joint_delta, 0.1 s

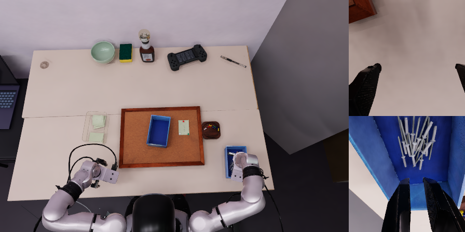R joints -101 -89 121 16 -53 -49 14, 256 -348 57, 18 -14 -97, 26 96 -9, 15. L joints -102 98 -117 -24 -12 12 -59, 201 256 73, -1 0 -100, -96 27 2, 81. Camera 67 -46 1130, 35 -2 -94, -3 -100 1

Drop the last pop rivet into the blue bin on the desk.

R426471493509498405526501 L500500500500500500500501
